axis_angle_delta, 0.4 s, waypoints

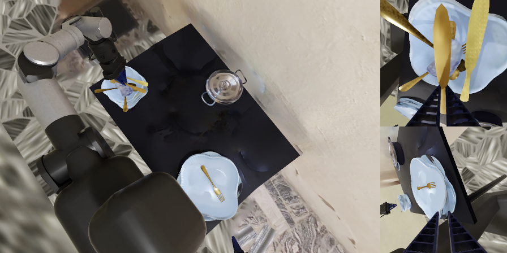R 172 -269 130, 36 66 -65, -31 -58 -76, 18. L 216 519 129, -8 -33 -94, 86 45 -23, 10. Camera 164 -13 1098, 15 19 -97, 78 -62 0

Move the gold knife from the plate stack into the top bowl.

right position: 0.0 0.0 0.0; rotation: -0.63 -0.37 0.69 0.1; gripper: 1.8
left position: 0.1 1.5 -0.5; rotation: 0.31 -0.03 0.95 1.6; gripper: 0.0
